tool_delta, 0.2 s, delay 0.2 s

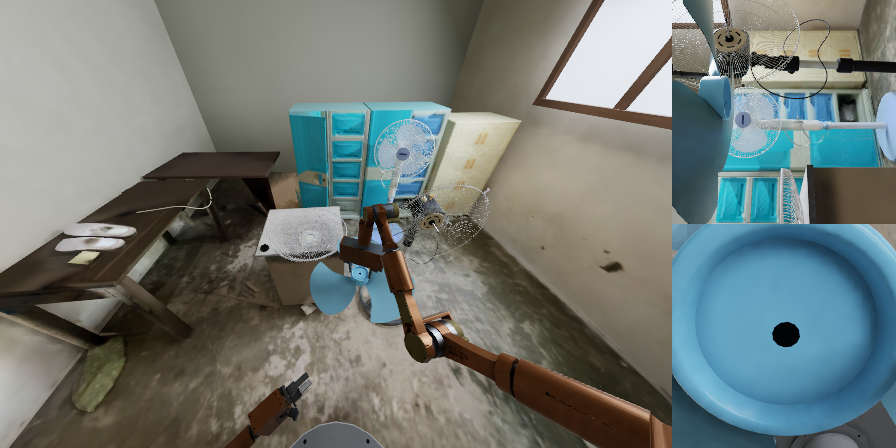R 91 611 433, 0 100 1, 93 0 -36, 66. L -96 751 130, 77 0 64, 0 100 1, 84. Base. Camera 1459, 0 65 76, 100 0 0

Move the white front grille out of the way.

R500500500500500500459 L500500500500500500500 B516511500
